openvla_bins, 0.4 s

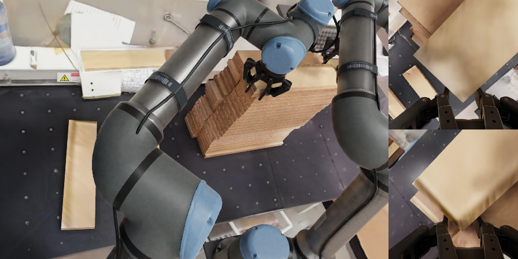R 457 -207 1126, -36 61 71, -86 -52 1, 39. L 173 -107 941, -26 47 84, 86 51 -1, 39. Camera 1007, 32 -54 -78

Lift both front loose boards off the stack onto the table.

127 128 127 128 126 128 91 129 127 128 129 127 129 92
